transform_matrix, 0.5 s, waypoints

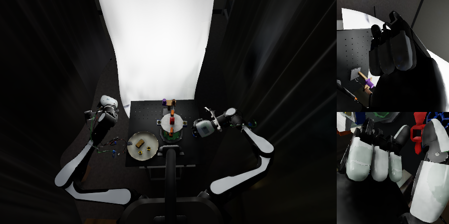R 431 -192 102, 18 7 -98, 41 -91 1, 20, tips 40 93 67, 43 51 75, 23 76 1, 39 72 -12, 53 71 -25. L 468 363 215, 0 0 -100, 100 1 0, 94, tips 28 -133 77, 31 -13 89, 15 -76 10, 31 -76 -4, 44 -76 -15. Camera -127 35 1157, 54 -3 -84, -4 -100 1
right matrix: 0.894 0.413 0.176 0.431 0.408 -0.911 0.066 -0.192 0.188 0.013 -0.982 0.102; gripper: 0.020; thumb: 0.040 0.093 0.067; index: 0.043 0.051 0.075; middle: 0.023 0.076 0.001; ring: 0.039 0.072 -0.012; little: 0.053 0.071 -0.025
left matrix: -0.015 1.000 0.001 0.468 1.000 0.015 0.002 0.363 0.002 0.001 -1.000 0.215; gripper: 0.094; thumb: 0.028 -0.133 0.077; index: 0.031 -0.013 0.089; middle: 0.015 -0.076 0.010; ring: 0.031 -0.076 -0.004; little: 0.044 -0.076 -0.015

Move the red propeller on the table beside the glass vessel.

right matrix: 0.573 0.810 0.123 0.300 0.793 -0.586 0.164 -0.114 0.205 0.004 -0.979 0.063; gripper: 0.000
left matrix: -0.013 1.000 0.001 0.468 1.000 0.013 0.002 0.363 0.002 0.001 -1.000 0.215
